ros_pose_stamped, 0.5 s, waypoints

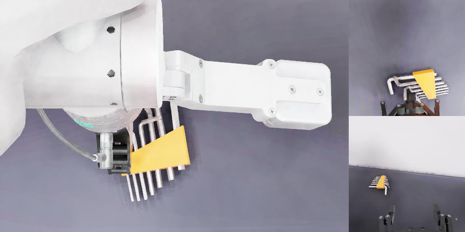R 459 -222 157, 80 14 -58, 17 -99 -1, 70. L 408 85 8, 1 4 -100, -100 0 -1, 0. Camera 303 -1 718, 15 6 -99, 0 -100 -6
right_pose: {position: {x: 0.4593, y: -0.2218, z: 0.1575}, orientation: {x: -0.885, y: -0.073, z: -0.458, w: 0.043}}
right_gripper: {position: 0.0700}
left_pose: {position: {x: 0.4081, y: 0.0851, z: 0.0085}, orientation: {x: -0.707, y: 0.707, z: 0.012, w: 0.016}}
left_gripper: {position: 0.0000}

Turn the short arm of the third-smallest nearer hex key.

left_pose: {position: {x: 0.4053, y: 0.0698, z: 0.0294}, orientation: {x: -0.707, y: 0.707, z: 0.019, w: 0.021}}
